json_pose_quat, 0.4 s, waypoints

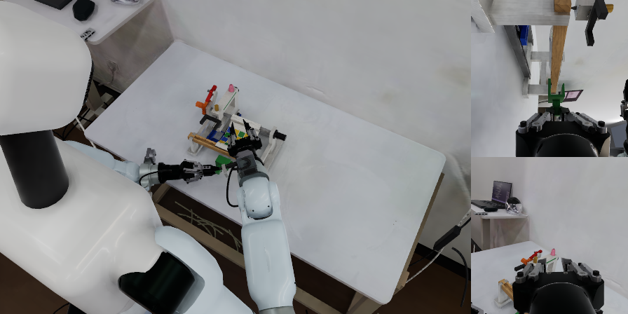R 500 -46 278, 73 64 -24, 68 -71 18, 32. L 432 -10 90, 56 -83 1, 0 1 100, 14. Camera -99 -422 1183, 46 30 -84, 52 -85 -2
{"right": {"position": [0.500, -0.046, 0.278], "rotation": [0.161, -0.709, -0.342, -0.595], "gripper": 0.032}, "left": {"position": [0.432, -0.010, 0.090], "rotation": [0.679, 0.673, 0.207, 0.207], "gripper": 0.014}}

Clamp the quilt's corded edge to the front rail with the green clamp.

{"right": {"position": [0.550, -0.078, 0.239], "rotation": [0.088, -0.742, -0.493, -0.447]}, "left": {"gripper": 0.000}}
